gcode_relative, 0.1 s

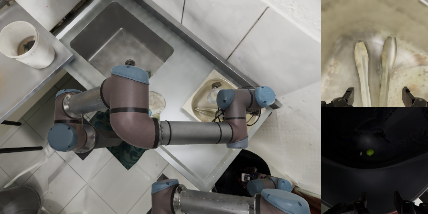R 438 -549 644, -17 24 -96, -98 -4 17, 49. L 583 -188 928, -17 6 -98, -88 -45 12, 81. Camera 264 -24 1893, 13 12 -98, 66 -75 0

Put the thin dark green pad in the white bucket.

T1 G91 G1 X0.0 Y0.0 Z0.0 A0.0 B0.0 C0.0 S48.9
T2 G91 G1 X-0.3 Y3.1 Z14.6 A0.0 B0.0 C0.0 S87.6
